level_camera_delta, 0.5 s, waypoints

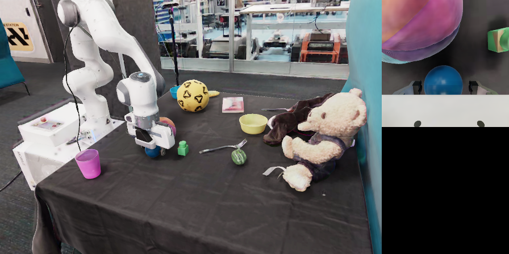R -183 533 842, -1 100 0, 82 1 -57, 79. Camera 571, -4 47 88, 100 7 0

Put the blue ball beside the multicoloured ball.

R502389501500501499501
